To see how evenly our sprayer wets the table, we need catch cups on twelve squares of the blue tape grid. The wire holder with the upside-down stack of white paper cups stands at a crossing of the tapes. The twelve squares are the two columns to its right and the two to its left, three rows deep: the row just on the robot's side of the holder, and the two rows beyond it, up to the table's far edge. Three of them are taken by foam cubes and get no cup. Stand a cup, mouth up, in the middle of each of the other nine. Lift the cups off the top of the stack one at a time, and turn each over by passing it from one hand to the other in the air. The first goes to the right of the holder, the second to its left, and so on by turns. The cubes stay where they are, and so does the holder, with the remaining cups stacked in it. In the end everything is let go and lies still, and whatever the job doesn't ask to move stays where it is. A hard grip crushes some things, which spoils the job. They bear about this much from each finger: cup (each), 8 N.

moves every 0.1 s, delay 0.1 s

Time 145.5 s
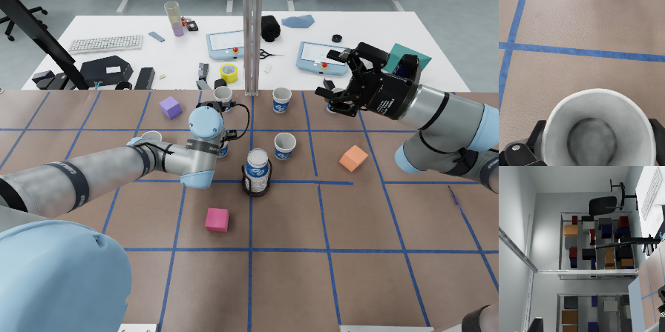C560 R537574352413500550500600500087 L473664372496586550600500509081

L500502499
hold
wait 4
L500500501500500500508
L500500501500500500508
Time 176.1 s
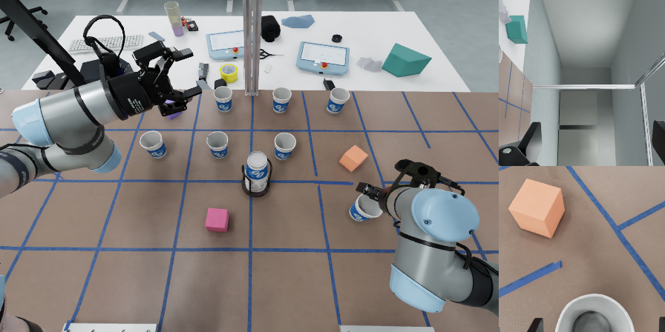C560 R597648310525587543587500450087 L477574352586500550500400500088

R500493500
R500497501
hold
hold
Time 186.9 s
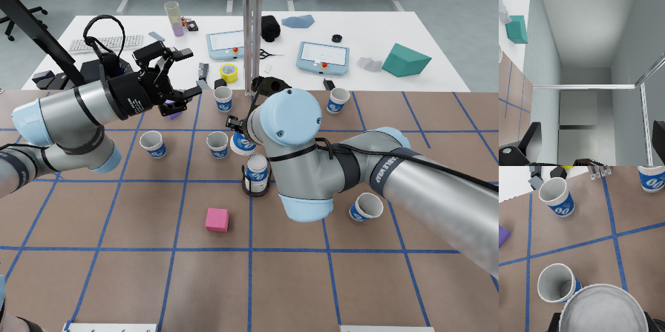C560 R500616346478579557593534488061 L477574352586500550500400500088

R472437555508508557500
R478430548508505558500
R485426538507500557500
R493426526506496554500
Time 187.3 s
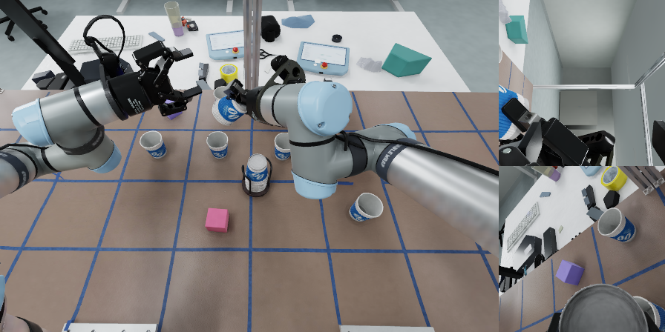C560 R493602360451557566566574485061 L477574352586500550500400500088

R500430513506492550500
R507436501505488544500
R511446491505485538500
R514456483504484532500
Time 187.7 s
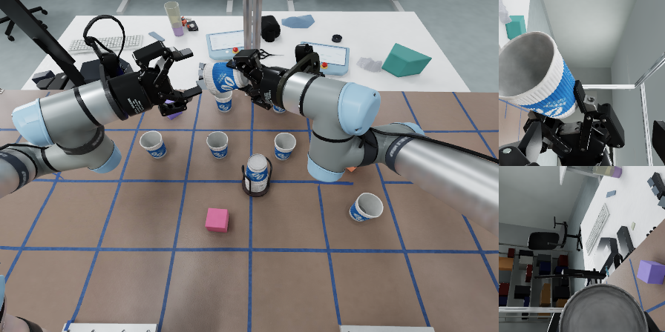C560 R492585365429527565529595493061 L477574352586500550500400500088

R516467478503484525500
R515476477503485520500
R514484478502487514500
R510490483501490510500
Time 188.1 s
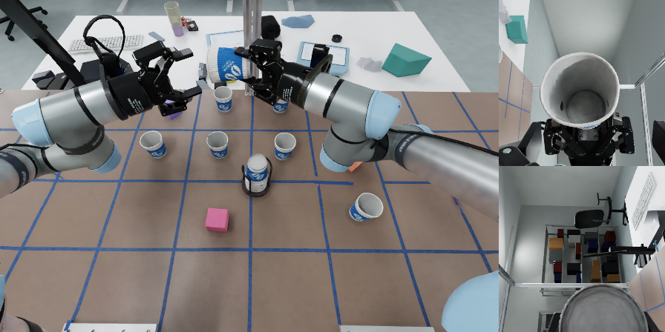C560 R495576361417506556507600498061 L477574352586500550500400500088

R507495488501494506500
R504498493500496503500
R503499497
R502499499
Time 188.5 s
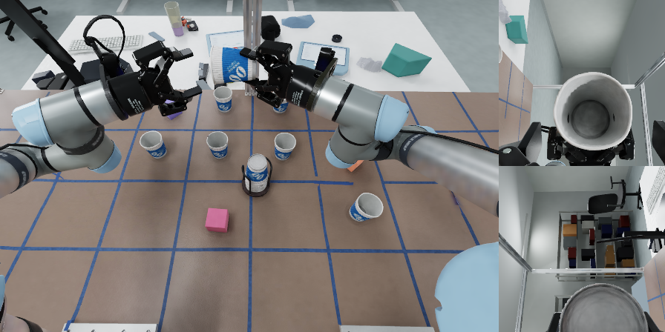C560 R497574357414500550500600500061 L477574352586500550500400500088

hold
hold
hold
hold
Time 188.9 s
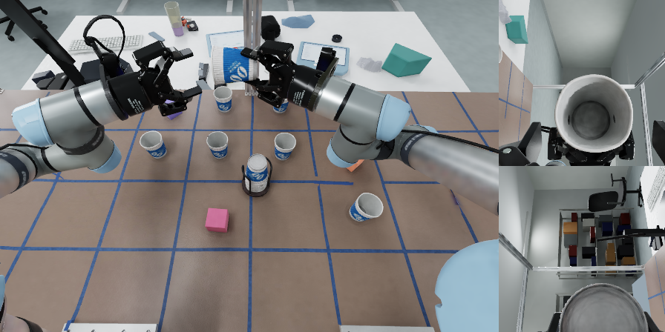C560 R497574357413500550500600499061 L477574352586500550500400500088

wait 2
L512500509
L537500524
L550500532
L545500528
L533501519
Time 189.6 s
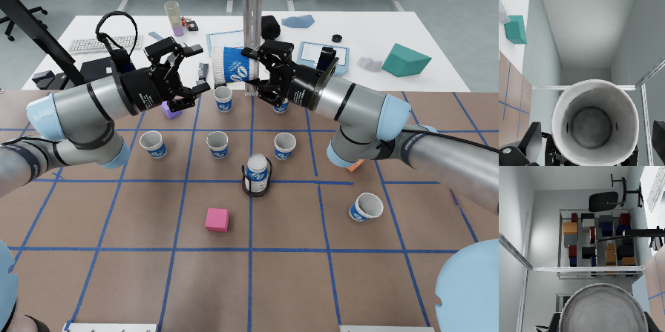C560 R497574357413500550500600499061 L483574356586500550500400500088

L519501511
L510501505
L505501503
L503500501
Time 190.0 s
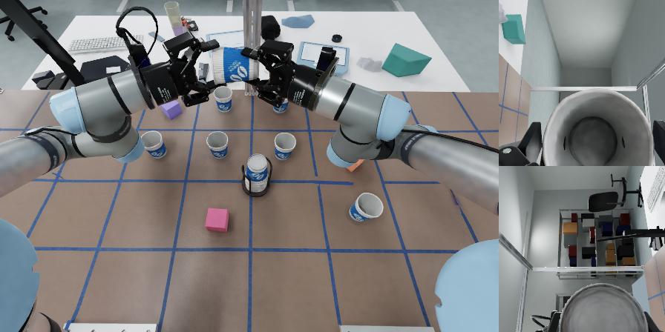C560 R497574357413500550500600499061 L489574359586500550500400500088

hold
hold
hold
hold
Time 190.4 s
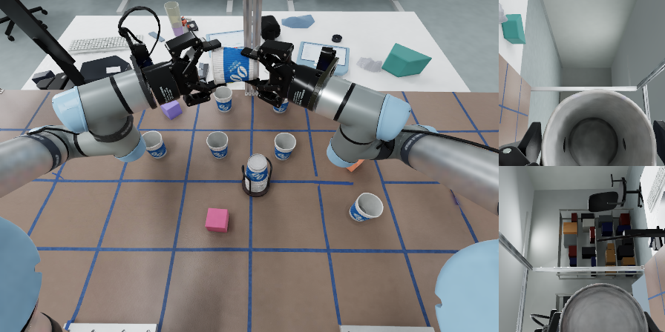C560 R497574357413500550500600499061 L490574359586500550500400500088

L499500500500500500492
L499500500500500500492
L499500500500500500492
hold
hold
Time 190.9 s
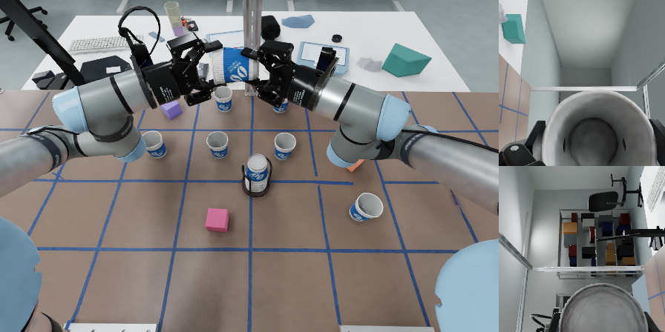C560 R497574357413500550500600499061 L490574359586500550500400500081

hold
hold
R500500500501500500526
R500500500501500500526
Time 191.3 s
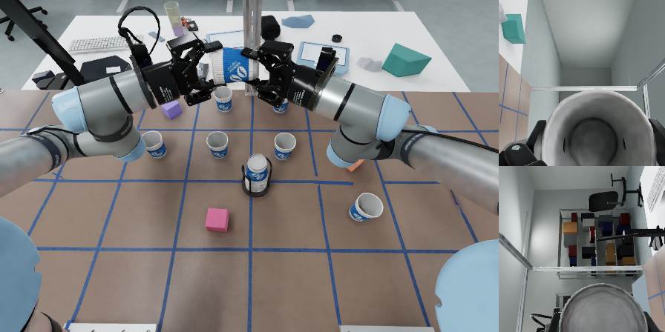C560 R497574357413500550500600499061 L490574359586500550500400500081

R500500500501500500526
R500500500500500500526
R500501500500500500515
hold
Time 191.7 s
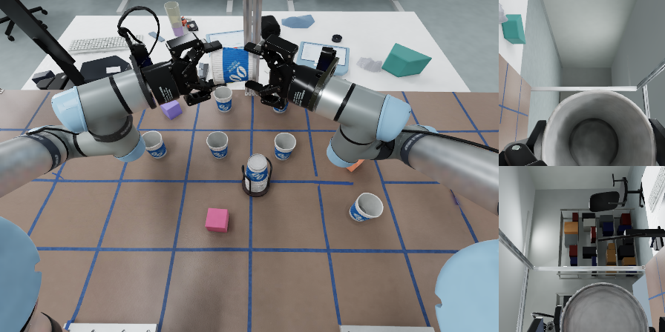C560 R497573357413500550500600500087 L490574360586500550500400500081

hold
R513501501
R544500502
R583501499
R615500493
R627500485
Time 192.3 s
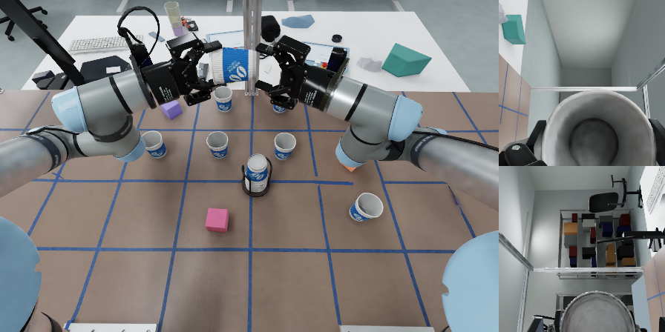C560 R510574357413500550500600500087 L490574360586500550500400500081

R600500485
R579500484
R549500488
R529499491
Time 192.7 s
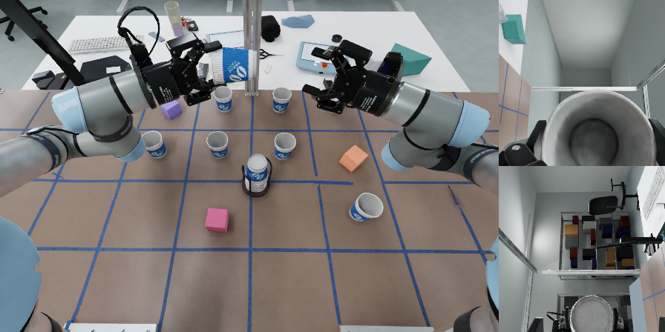C560 R532574354413500550500600500087 L490574360586500550500400500081

R515499495
R507499497
R503499498
R501498498
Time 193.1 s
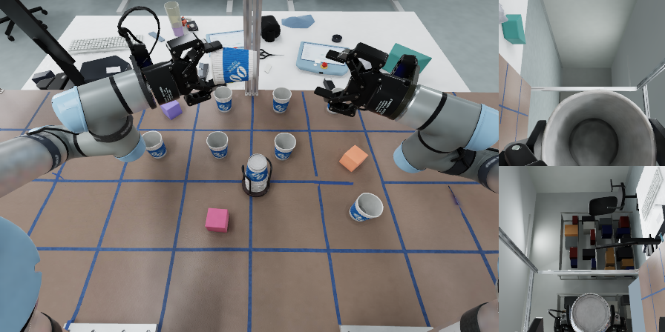C560 R537575352413500550500600500087 L490574360586500550500400500081

R500498498
hold
hold
hold
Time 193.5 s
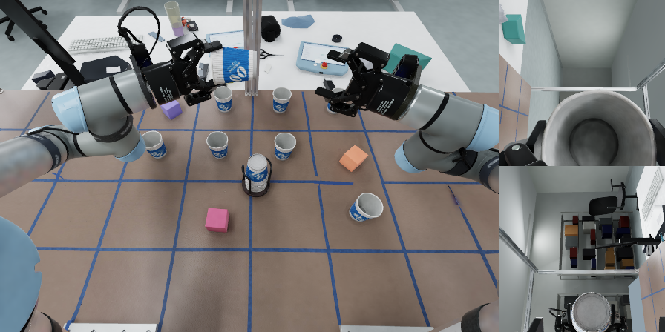C560 R538574352413500550500600500087 L490574360586500550500400500081

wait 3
L499501502
L494503505500496501500
L487507511500492504500
L478513517500486507500
L467520521499480511500
L455531522498475516500
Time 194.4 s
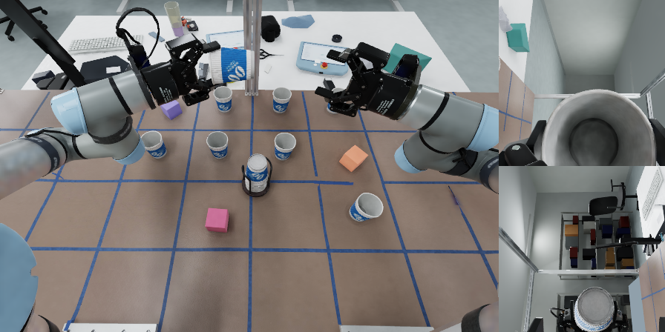C560 R537574352413500550500600500087 L487576362582503557504400500081

L444544520496471521500
L432559514494469528500
L422574504491469534500
L413588489487470540500
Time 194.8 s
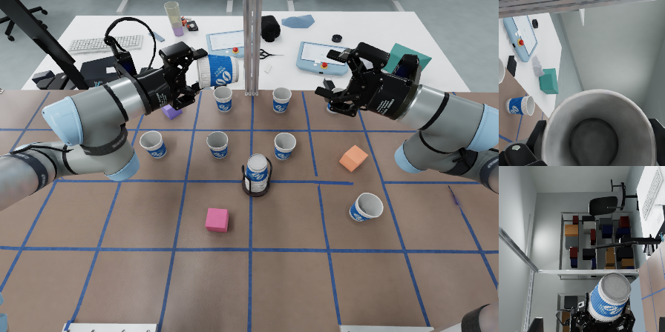C560 R537574352413500550500600500087 L476585367567516572518402505081

L406599472483473545500
L426579472485480536500
L423584456482484539500
L421587441478487541500
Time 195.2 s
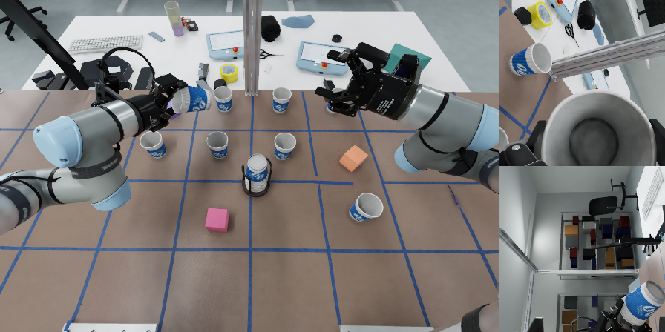C560 R537574352413500550500600500087 L455606364539542582546414522081

L438569449482491533500
L433574435478493536500
L431575422475496538500
L445559436479497530500
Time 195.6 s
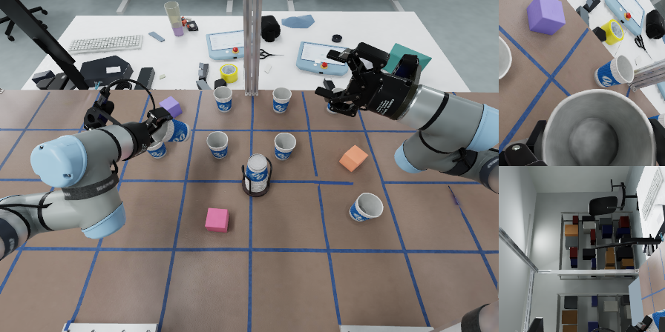C560 R537574352413500550500600500087 L439624352516563576567437539081

L443560425476499531500
L444557419475501531500
L444555413473503531500
L448550414473504529500
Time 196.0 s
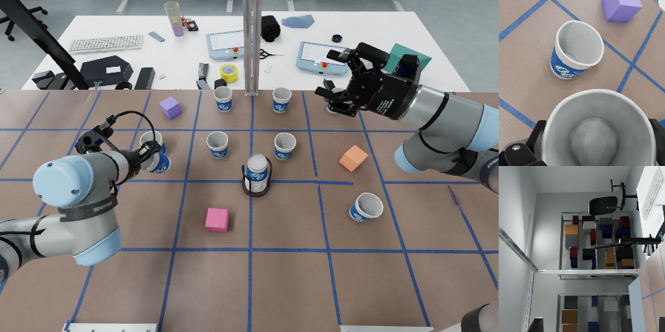C560 R537574352413500550500600500087 L424639334495578563580466549081

L456540424476504525500
L468529442482503518500
L479518461488502512500
L488510477493501507500
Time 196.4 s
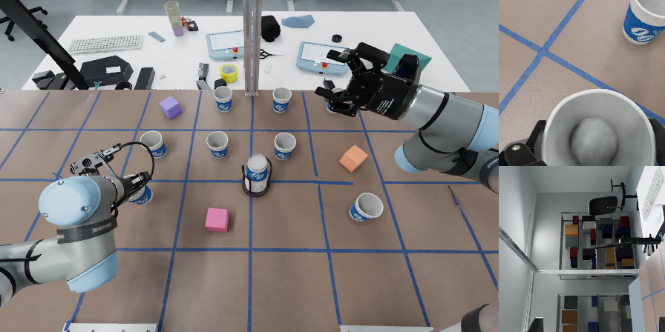C560 R537574352413500550500600500087 L413650316479586547586494551081

L493505488496501504500
L496503494
L498501497
L499501499
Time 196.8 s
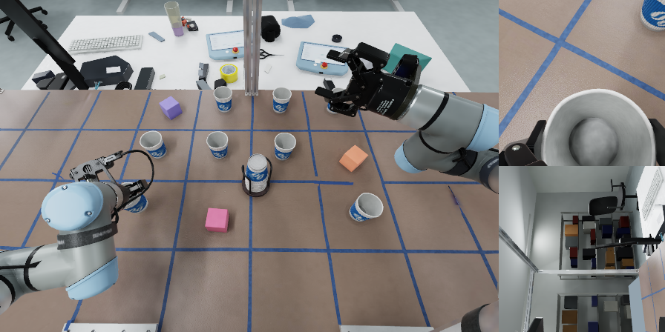C560 R537574352413500550500600500087 L411652312475587543587500550081

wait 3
L500508501
L500526502
L500542501
L500546500
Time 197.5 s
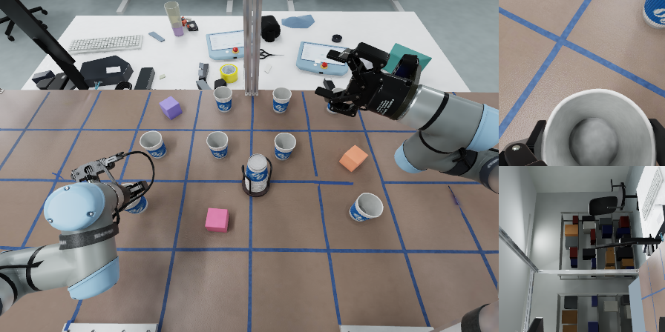C560 R537574352413500550500600500087 L410654312475587543587501550081

L500537499
L501524499
L501513499
L501507499
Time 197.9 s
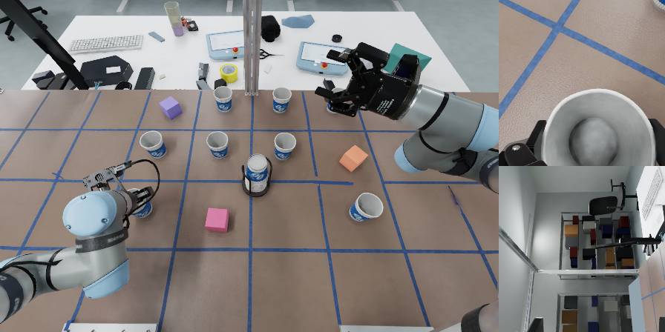C560 R537574352413500550500600500087 L410663312475587543587501550081

L500503500
hold
hold
hold
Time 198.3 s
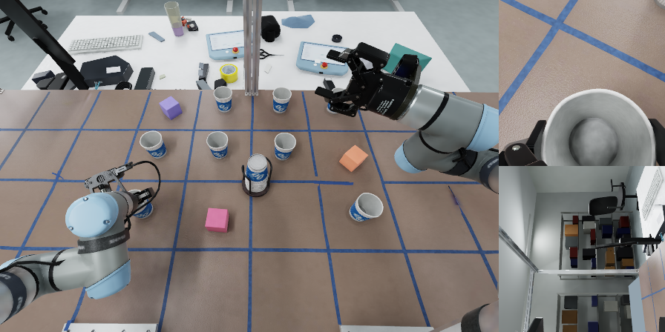C560 R537574352413500550500600500087 L410664312475587543587501550081

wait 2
L500500500500500500508
L500500500500500500508
L500500500500500500508
L500500500500500500508
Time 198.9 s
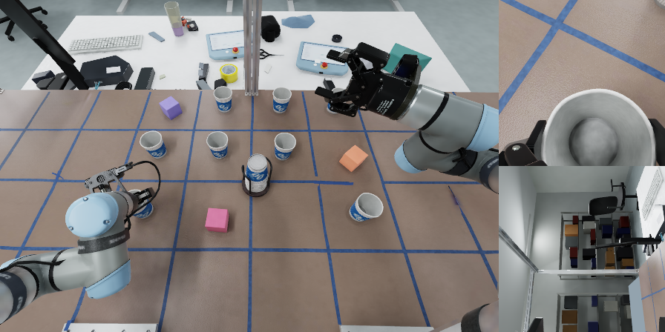C560 R537574352413500550500600500087 L410664312475587543587500550083

hold
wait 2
L500495500
L500483501
L500466501
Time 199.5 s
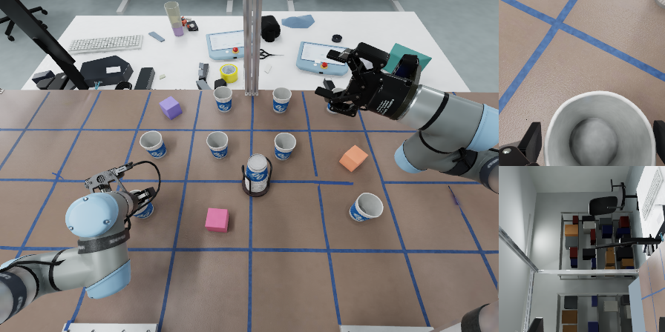C560 R537574352413500550500600500087 L410664312475587543587500550088

L500450500
L501443497
L501448496
L501462496
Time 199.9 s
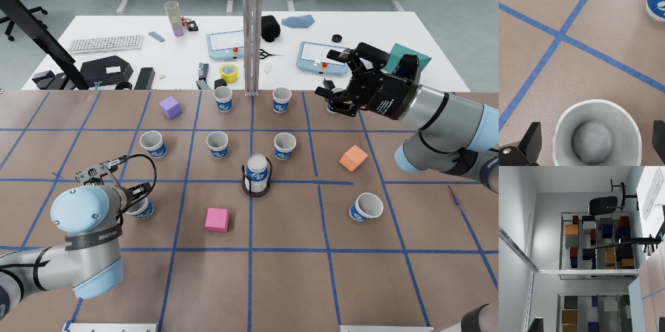C560 R537574352413500550500600500087 L411653312475587543587500550088

L501476497
L500487498
L500493500
L500497500
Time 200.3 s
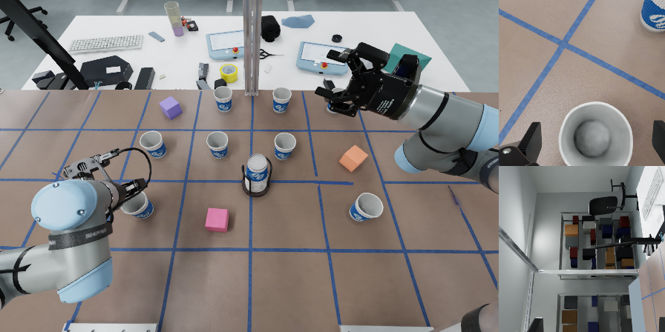C560 R537574352413500550500600500087 L411647311475587543587500550088

hold
hold
hold
hold
L500502500
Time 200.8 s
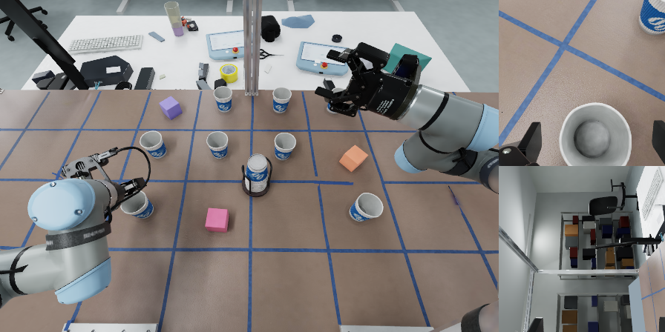C560 R537574352413500550500600500087 L411646311475586543587500550088

L500502500
hold
hold
hold
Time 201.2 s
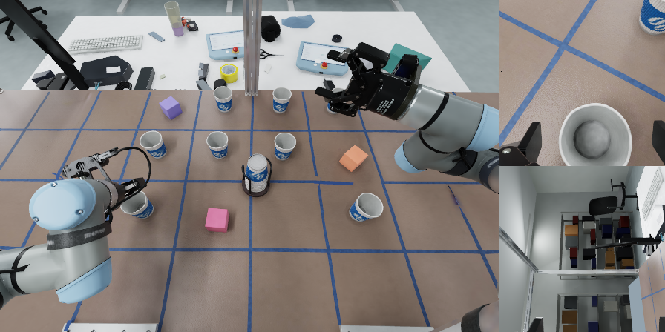C560 R537574352413500550500600500087 L411647311475587543587500550088

hold
L505498504
L520494515500504500500
L544488531500509500500
L575481548500515500500
L608475559500521500500
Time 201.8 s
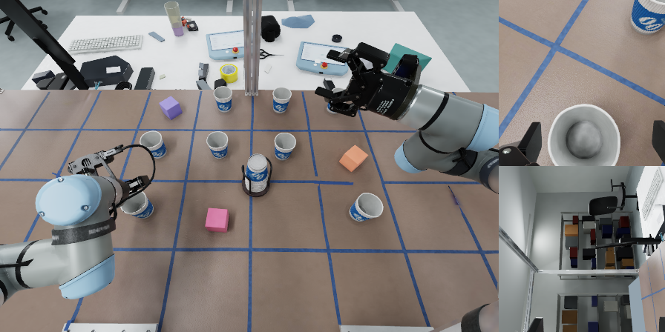C560 R537574352413500550500600500087 L415646314476587544588500547088

L593479548500518500500
L618478548500521500500
L641478543500523500500
L617482532500518500500
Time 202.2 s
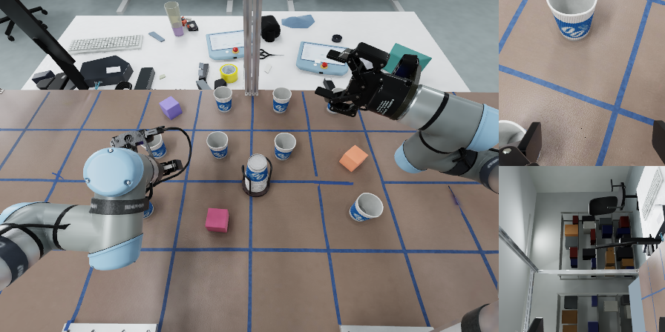C560 R537574352413500550500600500087 L439641326484587547595500532088

L639482525500521500500
L604487514500515500500
L621487507500517500500
L629487499500518500500
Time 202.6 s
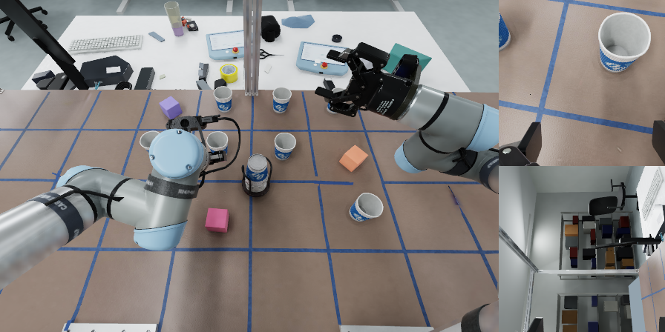C560 R537574352413500550500600500087 L473636333492587549599500515088

L604490497501514500500
L601491492501513500500
L579493491501510500500
L555495492500507500500
